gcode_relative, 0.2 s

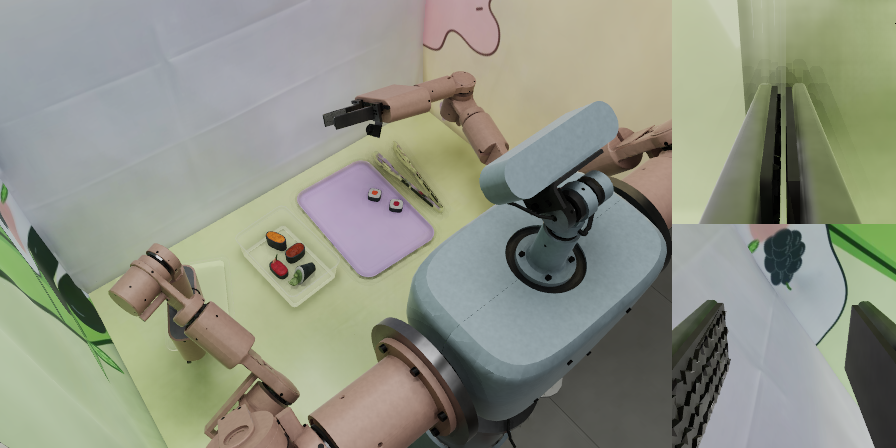R 551 -120 287, 15 98 12, -83 6 56, 40. L 423 319 30, 0 0 -100, -89 45 0, 1. Camera -147 418 1180, 45 -35 -82, -61 -79 0

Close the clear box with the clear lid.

T1 G91 G1 X0.0 Y0.0 Z0.0 A0.0 B0.0 C0.0 S40.1
T2 G91 G1 X0.0 Y0.7 Z-0.4 A0.0 B0.0 C0.0 S0.0
